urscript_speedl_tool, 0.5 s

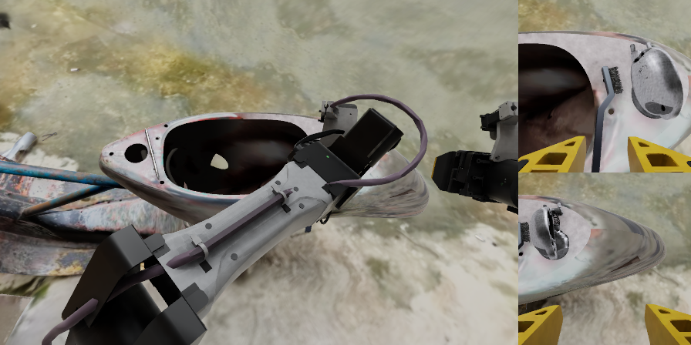R 347 401 231, 6 77 63, 100 0 -10, 53. L 155 479 308, 18 70 69, 98 -10 -16, 26. Camera 1168, 3 88 48, 100 -4 0

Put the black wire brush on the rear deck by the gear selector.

speedl(in_tool([0.000, 0.000, 0.000, 0.00, 0.00, 0.00]), a=5) # right
rq_move(109) # right
speedl(in_tool([-0.001, -0.002, 0.002, 0.01, 0.00, 0.00]), a=5) # left
rq_move(183) # left
